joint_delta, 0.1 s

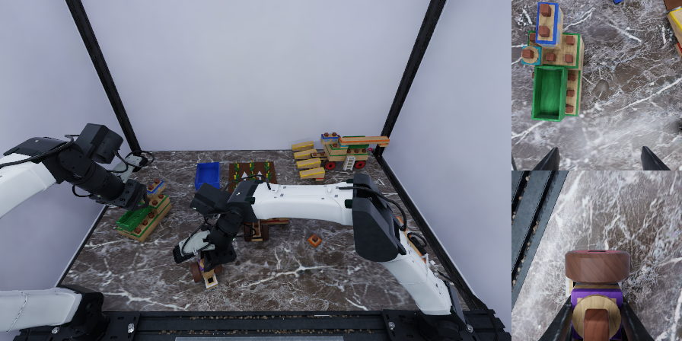R joints 73 135 118 -50 -19 -40, 129 140 82, -20 46 -87, 91 41 1, 30. L joints -18 65 66 -67 -1 0, 240 330 201, 39 -11 -91, -27 -96 0, 63. Camera -179 3 660, 76 1 -65, 0 -100 -1

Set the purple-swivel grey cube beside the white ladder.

R503512481516504496470 L500500500500500500501
